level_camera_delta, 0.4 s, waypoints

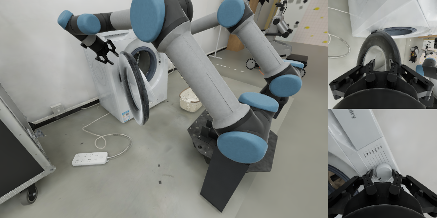R -166 142 1218, -70 18 69, 20 -88 44, 61. L -299 283 888, 45 75 48, 52 -66 55, 46. Camera 948, 0 60 80, 100 0 0

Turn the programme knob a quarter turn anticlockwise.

R502504500516495483499 L500508500501500498501
